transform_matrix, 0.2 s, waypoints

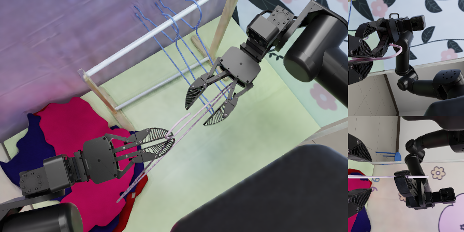R 252 -101 418, -19 95 -23, 98 19 1, 46. L 240 -13 454, -30 -95 -6, -94 31 -17, 5. Camera 155 33 968, 22 -16 -96, -59 -81 0
right matrix: -0.051 0.981 -0.186 0.252 0.226 0.193 0.955 -0.101 0.973 0.006 -0.232 0.418; gripper: 0.046
left matrix: -0.184 -0.936 -0.300 0.240 -0.003 0.306 -0.952 -0.013 0.983 -0.175 -0.060 0.454; gripper: 0.005

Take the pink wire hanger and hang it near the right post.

right matrix: -0.046 0.984 -0.173 0.251 0.224 0.179 0.958 -0.095 0.973 0.005 -0.229 0.412; gripper: 0.040
left matrix: -0.182 -0.939 -0.292 0.240 -0.001 0.297 -0.955 -0.013 0.983 -0.173 -0.055 0.454; gripper: 0.000
